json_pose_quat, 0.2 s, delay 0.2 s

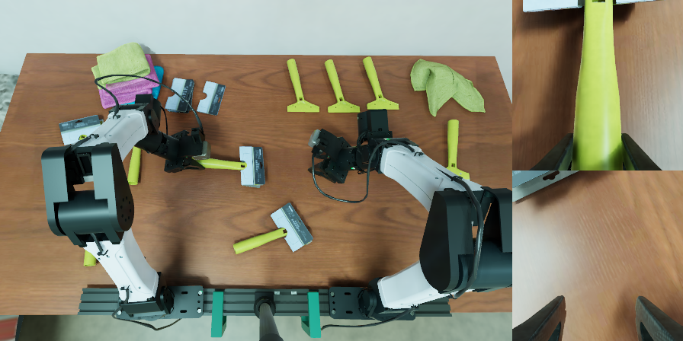R 348 -134 67, 20 58 -79, 91 -41 -7, 46. L 352 177 57, -4 -62 -78, -100 4 2, 27. Camera 64 34 794, 34 -1 -94, 0 -100 1
{"right": {"position": [0.348, -0.134, 0.067], "rotation": [0.205, -0.800, -0.504, -0.254], "gripper": 0.046}, "left": {"position": [0.352, 0.177, 0.057], "rotation": [0.246, 0.656, -0.678, 0.222], "gripper": 0.027}}

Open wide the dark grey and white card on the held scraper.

{"right": {"position": [0.344, -0.061, 0.051], "rotation": [0.325, -0.643, -0.626, -0.300], "gripper": 0.037}, "left": {"position": [0.346, 0.168, 0.025], "rotation": [0.244, 0.650, -0.686, 0.219], "gripper": 0.000}}
